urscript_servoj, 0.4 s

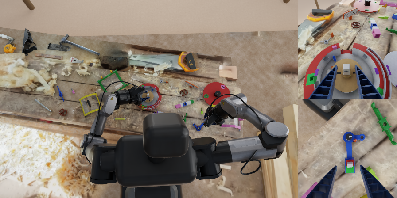R joints -34 -107 55 -118 74 -59 -19, 210 -364 64, -15 18 -97, 78 63 -1, 49. L joints -20 26 -12 -100 -105 -67 -34, 396 18 67, 25 -82 -51, -96 -29 0, 36. Camera -14 33 1271, 30 -2 -95, -5 -100 1
servoj([-0.5853, -1.8616, 0.9655, -2.0560, 1.2966, -1.0234, -0.3388]) # right
rq_move(131) # right
servoj([-0.3523, 0.4465, -0.2036, -1.7481, -1.8324, -1.1740, -0.5999]) # left
rq_move(163) # left

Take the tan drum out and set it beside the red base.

rq_move(132) # right
servoj([-0.3553, 0.4372, -0.2105, -1.7399, -1.8379, -1.1667, -0.5959]) # left
rq_move(166) # left
